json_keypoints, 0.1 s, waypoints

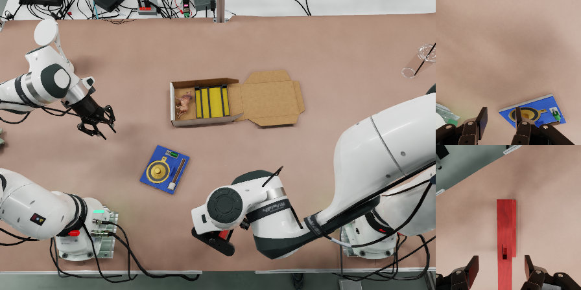R -22 -7 180, 1 -3 -100, 47 88 -2, 64. L 293 442 131, -40 -31 -86, 64 -77 -1, 40. Camera -91 14 1037, 34 1 -94, 0 -100 -1
{"right": {"points": [-22.5, -3.9, 299.6, -41.6, -44.1, 180.6, -2.0, 29.7, 178.8]}, "left": {"points": [340.2, 479.6, 234.8, 311.7, 418.7, 130.9, 273.3, 465.3, 131.6]}}

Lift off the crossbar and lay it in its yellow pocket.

{"right": {"points": [-28.2, -4.6, 279.3, -48.2, -41.9, 159.4, -8.0, 31.3, 159.1]}, "left": {"points": [339.6, 479.3, 234.6, 311.3, 418.3, 130.8, 273.2, 464.7, 131.3]}}
